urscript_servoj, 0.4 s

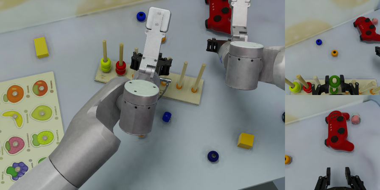R joints 85 46 -115 -97 128 -8 -58, 542 -287 75, 63 -24 -74, -36 -93 0, 33. L joints -46 10 62 -87 -73 42 49, 531 -99 111, 70 -34 -63, -46 -89 -4, 25. Camera 131 44 842, 39 -12 -91, -28 -96 0
servoj([1.4849, 0.8051, -2.0016, -1.6927, 2.2391, -0.1316, -1.0083]) # right
rq_move(135) # right
servoj([-0.8050, 0.1795, 1.0837, -1.5213, -1.2767, 0.7365, 0.8600]) # left
rq_move(165) # left

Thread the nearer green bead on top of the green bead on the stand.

rq_move(137) # right
servoj([-0.7669, 0.1987, 1.1318, -1.4826, -1.2200, 0.6643, 0.8010]) # left
rq_move(188) # left
